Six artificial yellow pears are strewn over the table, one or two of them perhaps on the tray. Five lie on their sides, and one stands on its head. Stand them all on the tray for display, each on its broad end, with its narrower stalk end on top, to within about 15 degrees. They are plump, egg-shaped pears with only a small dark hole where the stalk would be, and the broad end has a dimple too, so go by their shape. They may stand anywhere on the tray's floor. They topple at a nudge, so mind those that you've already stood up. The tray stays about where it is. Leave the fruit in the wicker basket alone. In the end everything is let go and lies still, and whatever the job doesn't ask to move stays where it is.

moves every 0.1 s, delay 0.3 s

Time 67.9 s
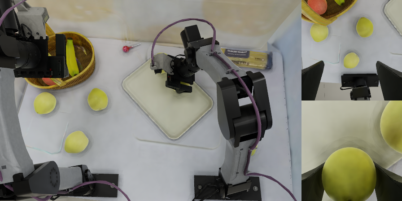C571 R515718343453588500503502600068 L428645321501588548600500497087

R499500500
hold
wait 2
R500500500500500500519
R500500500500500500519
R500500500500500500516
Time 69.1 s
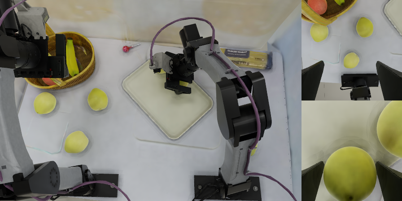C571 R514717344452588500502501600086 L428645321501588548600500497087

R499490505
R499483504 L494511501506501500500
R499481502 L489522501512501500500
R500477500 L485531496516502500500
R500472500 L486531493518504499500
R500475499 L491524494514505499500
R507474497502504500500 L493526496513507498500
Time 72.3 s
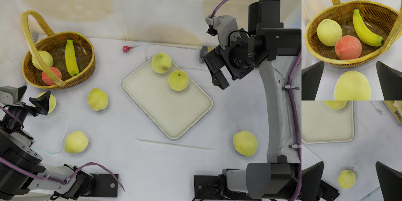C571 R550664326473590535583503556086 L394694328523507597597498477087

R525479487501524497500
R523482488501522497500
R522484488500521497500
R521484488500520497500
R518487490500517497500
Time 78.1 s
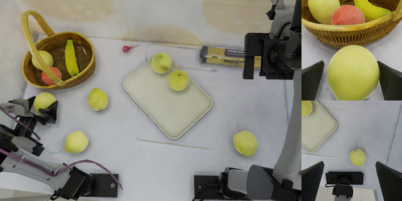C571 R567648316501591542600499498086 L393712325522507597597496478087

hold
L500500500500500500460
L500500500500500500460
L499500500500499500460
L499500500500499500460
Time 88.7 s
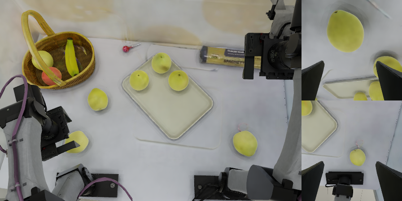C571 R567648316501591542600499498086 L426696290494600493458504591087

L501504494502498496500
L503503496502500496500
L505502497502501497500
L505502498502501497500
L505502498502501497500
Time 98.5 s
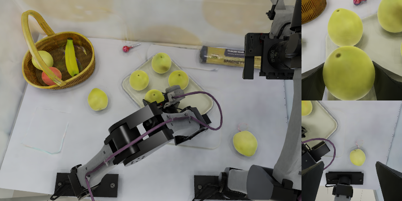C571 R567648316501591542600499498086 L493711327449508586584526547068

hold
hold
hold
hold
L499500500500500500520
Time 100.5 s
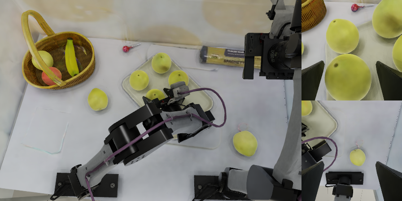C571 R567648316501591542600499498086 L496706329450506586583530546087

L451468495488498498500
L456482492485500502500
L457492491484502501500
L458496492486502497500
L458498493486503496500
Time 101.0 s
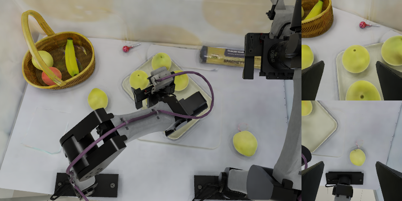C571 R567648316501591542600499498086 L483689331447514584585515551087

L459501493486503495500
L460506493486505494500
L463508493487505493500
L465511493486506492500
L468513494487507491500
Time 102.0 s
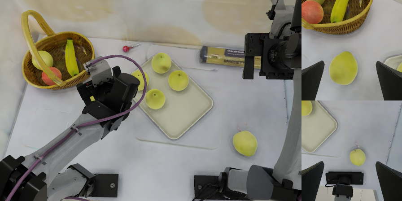C571 R567648316501591542600499498086 L447690329449543575585512551087

L501507499495507492500
L502507499496507492500
L503507499496506491500
L501507499496505491500
L502507499496505491500
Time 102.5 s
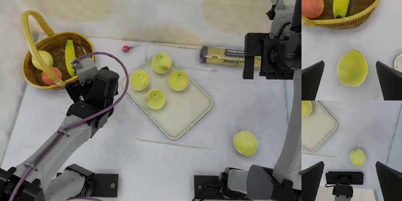C571 R567648316501591542600499498086 L442694328456554571588509547087

L502507498496505491500
L504506498497505492500
L506504498498505494500
L507502498498505495500
L506501498499504496500
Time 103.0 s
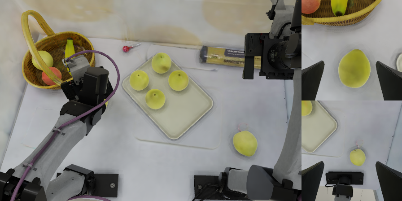C571 R567648316501591542600499498086 L439696328461561569589505546087

L505500498499503496500
L505500498500502497500
L504499498
L502499499
L502500499
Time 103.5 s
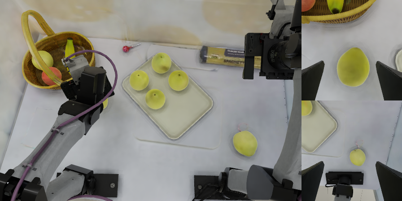C571 R567648316501591542600499498086 L440697328464563569590503543087

L501501499
hold
hold
hold
L501509496
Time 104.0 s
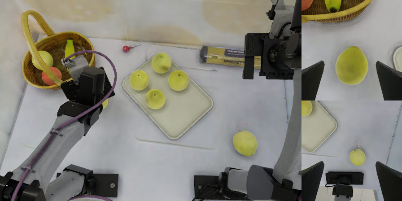C571 R567648316501591542600499498086 L441696328466563570591502542087

L502517493
L501526493
L501527496
L500522497
L500522498
L501519501
L501517502
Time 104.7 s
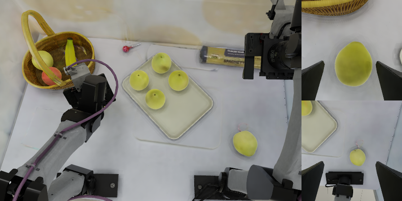C571 R567648316501591542600499498086 L440705325467563570590501543087

L500516501
L500513503
L500513502
L500510502
L499509503
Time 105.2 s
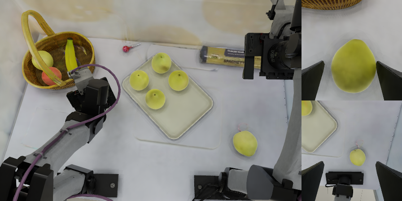C571 R567648316501591542600499498086 L441711326467563570590500543087

L500508505
L499509506
L499507504
L499504503
L500502502
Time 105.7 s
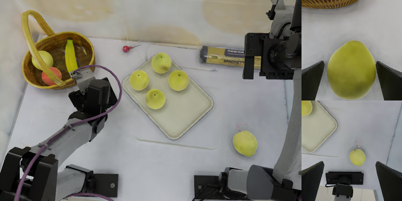C571 R567648316501591542600499498086 L441713327467563570590500543087

L500502502
L500502502
L499502502
L499501502
L499500502
L499499502
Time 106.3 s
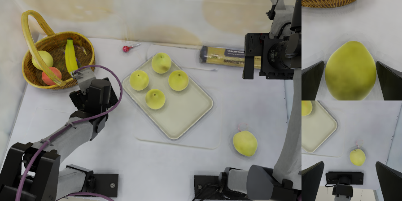C571 R567648316501591542600499498086 L441715327467564570590501543087

L499498502
L499498502
L500498502
L500498502
L500498502
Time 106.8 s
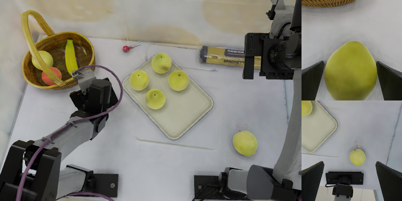C571 R567648316501591542600499498086 L441715327466564569590502543087

L501498502
L501498502500500500460
L501498502500500500460
L500499501500500500460
L500500500500500500460
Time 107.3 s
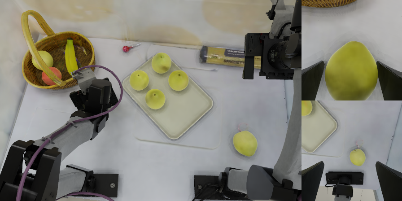C571 R567648316501591542600499498086 L441715327466564569590502543078

L500500500500500500460
L500500500500500500460
L500493501
L500486503
L511479495501503499490
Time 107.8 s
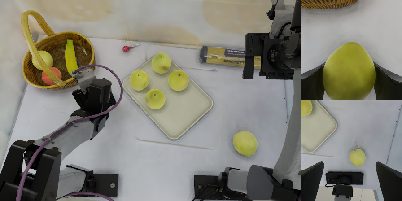C571 R567648316501591542600499498086 L441715328466563569590502543067

L521472488503505498490
L520476490505505498490
L523481489506504498490
L526487481504504498490
L523489482504503498490
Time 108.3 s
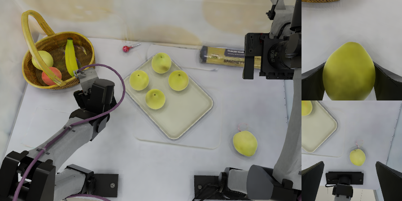C571 R567648316501591542600499498086 L444711323468566568592505539067

L522495482504503497490
L523503477503503498490
L517506480502502499490
L513511479501502499490
L511514479501502499490
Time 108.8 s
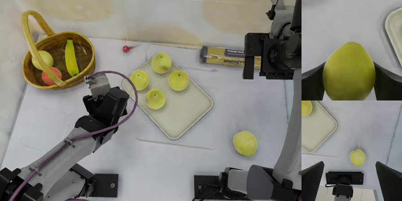C571 R567648316501591542600499498086 L456706316476564573596503529067

L507519483
L501520490
L497518496
L496517497
L495512496
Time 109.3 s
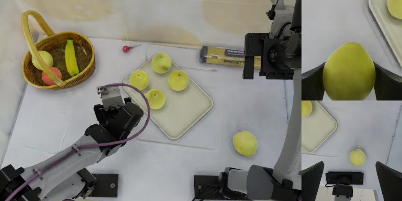C571 R567648316501591542600499498086 L462710311481564575597501524067

L494510495
L494508494
L494508495
L494507495499500502521
L494507494499500502521
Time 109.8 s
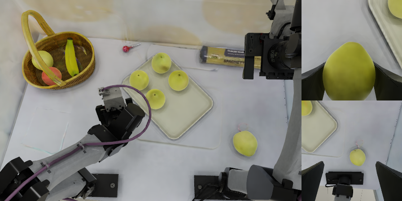C571 R567648316501591542600499498086 L463713311481563575597501525067

L495506495499500501518
L497503498
hold
hold
hold
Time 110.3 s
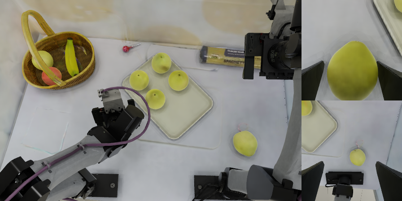C571 R567648316501591542600499498086 L461714310479564574597502525087

L502495501496502499500
L503491502491503498500
L506488504485506495500
L513484508482508491500
L515488505479511490500
L516494502477513490500
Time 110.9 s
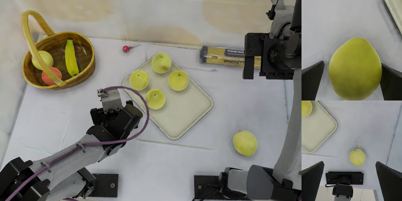C571 R567648316501591542600499498086 L459714309478570568597507525087

L515501499475514491500
L515502498475514491500
L515503498476513492500
L514503499478512492500
L512502500484510493500
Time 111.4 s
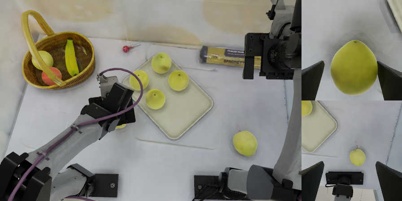C571 R567648316501591542600499498086 L460713309486588546598507516087

L510502500484509493500
L509502499482509494500
L508502501485507494500
L509500503491505494500
L508496504497503495500
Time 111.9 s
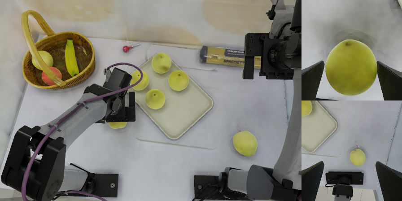C571 R567648316501591542600499498086 L461715307493598520600507504087

L507496505499502496500
L506496504499501496500
L506496504499501496500
L505497503499500497500
L503499502
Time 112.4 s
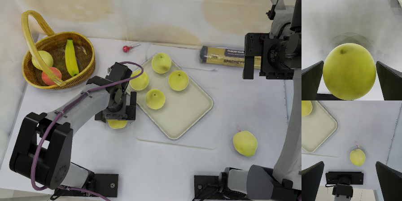C571 R567648316501591542600499498086 L461716307495599511600505499087

hold
hold
hold
hold
L500500501500500500460
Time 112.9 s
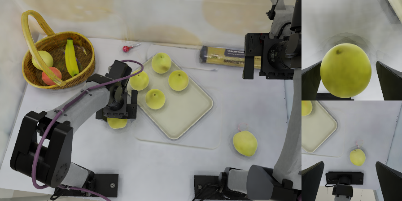C571 R567648316501591542600499498086 L463715307498599510600502498087

L500500500500500500460
L500500500500500500460
L500500500500500500460
L499500500500500500460
L500500500500500500460
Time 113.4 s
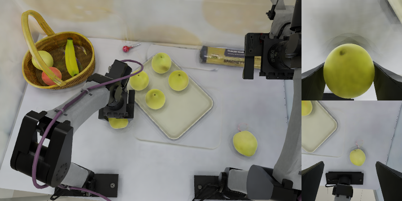C571 R567648316501591542600499498086 L463715308498599510600502498068

L500493501
L501486503
L510481503505501500490
L517479503510502499490
L523476500516502499490
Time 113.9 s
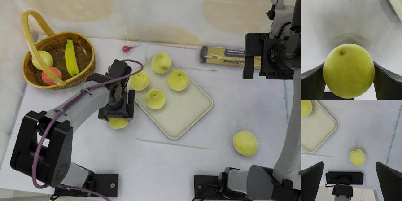C571 R567648316501591542600499498086 L462714307497600508600503499068

L526473499520502499490
L524476498523501499490
L521481496523500500490
L519485494524499501490
L519485495526499500490
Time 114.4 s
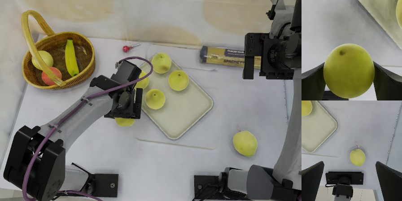C571 R567648316501591542600499498086 L471706308502597523600500492068

L518486496527498500490
L517486497527497499490
L517488498528497499490
L516490498529496499490
L515492500529496499490
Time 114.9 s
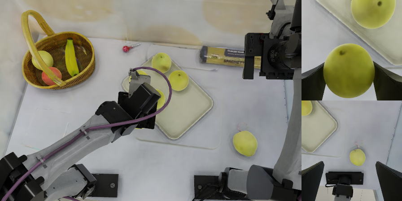C571 R567648316501591542600499498086 L484699305510585553599499484068

L514494501529495499490
L512496503530494499490
L511501503530493500490
L506507504529491503490
L504508504529491505490
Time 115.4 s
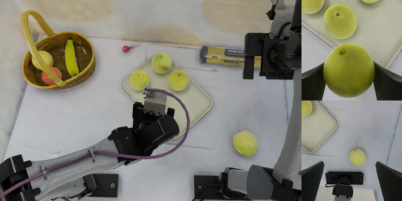C571 R567648316501591542600499498086 L498696302519559578598497479068

L500510505527489507490
L495512505526488510490
L491515507522487512490
L487518507519486515490
L485519507515487516490
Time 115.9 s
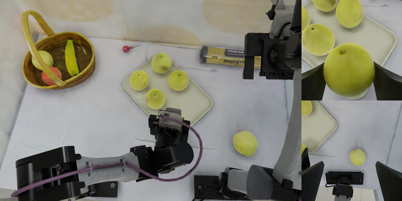C571 R567648316501591542600499498086 L510698304519526595598493482068

L485518505511489517490
L487515503508491516490
L491510501505493512490
L492509499503495510490
L493508498501497506490
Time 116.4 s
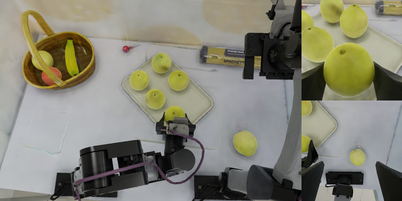C571 R567648316501591542600499498086 L512706308505503600600501495068

L495506498501498504490
L497506499
L499507500
L498505499
L498502498
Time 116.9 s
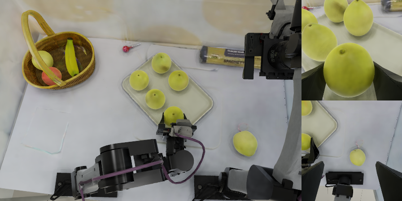C571 R567648316501591542600499498086 L511709308503501600600509497068

L498500497
L498499497
L497500498
L497500498
L496500498
L497501498
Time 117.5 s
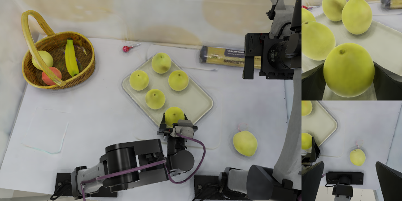C571 R567648316501591542600499498086 L512711309503501600599510497068

L497501499
L498501499
L499501499
hold
hold
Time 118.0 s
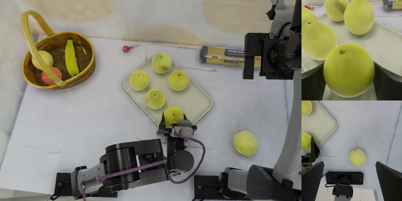C571 R567648316501591542600499498086 L511710309501501600600509499068

hold
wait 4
L500500500500500500520
L500500500500500500520
L500500500500500500517
hold
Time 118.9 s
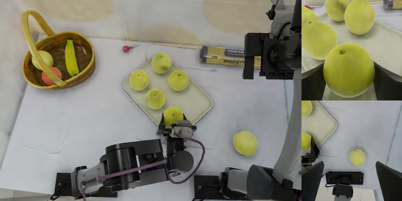C571 R567648316501591542600499498086 L511711309501501600600510499068

hold
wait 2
L502495501
L505490503
R502511494503498501500 L506482503
R504522487506496502500 L509471504500500497500
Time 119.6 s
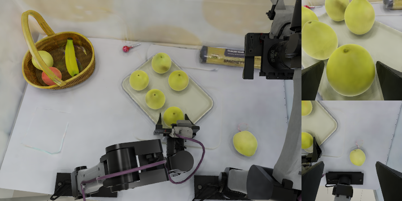C571 R567648316501591542600499498086 L511711308501501600599510499087

R504531477507495503500 L511461504501500493500
R501531474509494504500 L513456504501500491500
R498527478508493505500 L511462504501500491500
R498530479506493505500 L500462507500500490500
R498533481507492505500 L490461511498500490500
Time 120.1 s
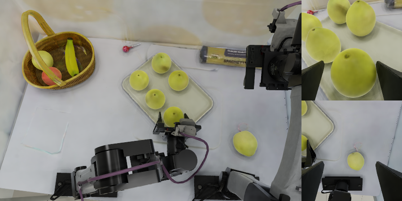C571 R569656313501588547600500498086 L511707308501502600598518499087

R498535479507492505500 L483459512497501489500
R497535479508492505500 L477461514495501488500
R497535479508491505500 L475466513494501488500
R497535480508491505500 L475468513494502487500
R496533482509490505500 L474470512493502487500
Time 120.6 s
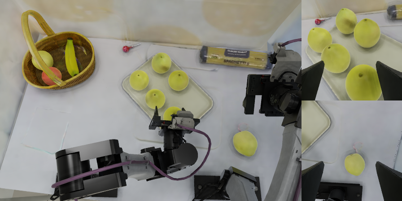C571 R572671304497584555600504501086 L506694310500506600598519499087

R496531485510490505500 L472472511492502489500
R495529487511490505500 L473473509492502489500
R495525489512490505500 L474472508492502489500
R495521491512490504500 L474470508492502489500
R495518494513490504500 L476466509492502488500
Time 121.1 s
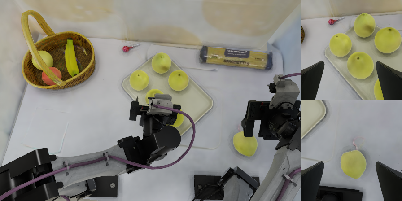C571 R574686294490579560600509504086 L492684315499517599599516498087

R494515496513490504500 L477462509492502487500
R493513497513490504500 L476462508492502487500
R493511498513491504500 L476463507492503488500
R493507501510492503500 L476463506491503489500
R493501503508494502500 L476463505491504490500
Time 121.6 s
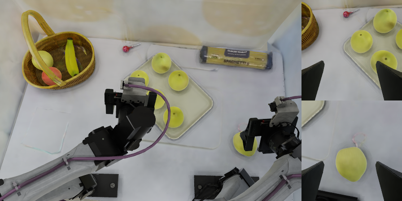C571 R575696289484572567599513509086 L475677317496533594599515499087

R493498504506496501500 L477464504491505491500
R494499503505498502500 L477463503491505492500
R494499503504498503500 L476463503491506493500
R493500502504499503500 L478464503492506493500
R495500502503499503500 L478468503491506494500
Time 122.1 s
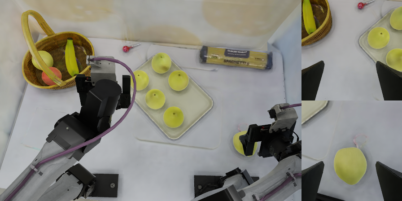C571 R575698288479568570598513516086 L460668319494550586600510501087

R496500501 L477468503490507495500
L480470504492506495500
L480469504492507495500
L480470502491506495500
L483472504494506496500
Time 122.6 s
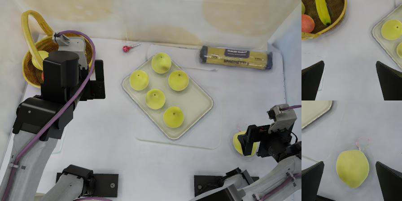C571 R573698289477565572597515518086 L445659320494567574600506502087

L486474504496506496500
L488477502495505497500
L489478503496504497500
L491480504498503498500
L494483502501502498500
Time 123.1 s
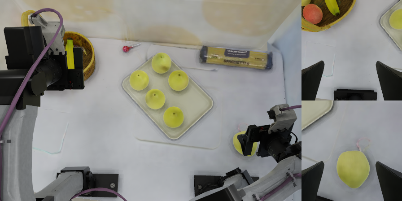C571 R573698289476564573597515518086 L435652320498581559600503499087

L495484501500502498500
L495485500499501498500
L493486502498501498500
L493486502497501498500
L493486501497501498500
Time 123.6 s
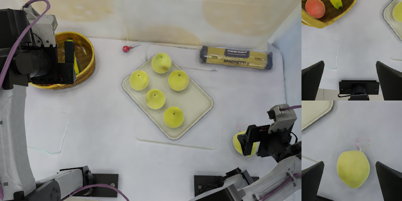C571 R573698289476564573597515518086 L431649321500586552600502497087

L495487502
L497488502503500498500
L500489501504500498500
L500490500504500498500
L501491499503500498500
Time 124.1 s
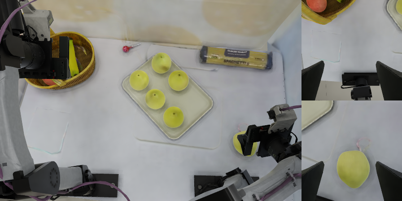C571 R573698289476564573597515518086 L429647321500589545600502496087

L501491499503500498500
L501492500503500498500
L500495500
L500497499
L501498499
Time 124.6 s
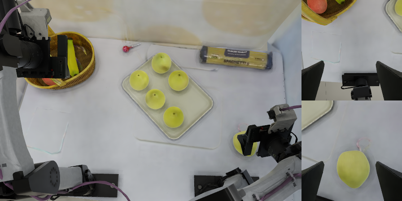C571 R573698289476564573597515518086 L429646322501589546600501496087

L501498499
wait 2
R500509495
R500518490
R497526490
R496527494501498498500
